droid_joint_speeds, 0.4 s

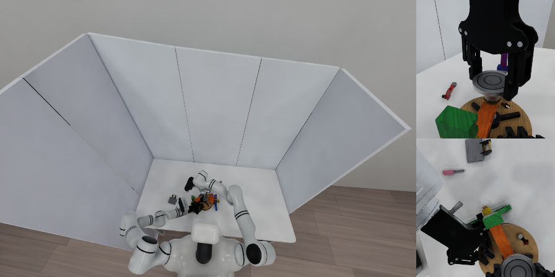R joints 95 109 -130 -40 -102 -87 165, 356 18 159, 0 -1 -100, 94 -33 1, 53. L joints -28 -86 164 78 149 -19 -195, 312 33 84, 36 -79 -50, -91 -42 0, 10. Camera -51 -41 1334, 63 2 -77, 2 -100 -2

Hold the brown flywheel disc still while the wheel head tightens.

[0.00, 0.00, -0.01, 0.01, 0.02, 0.00, -0.29, 0.80, 0.01, 0.00, -0.02, 0.03, 0.00, 0.04, 0.02, 0.59]
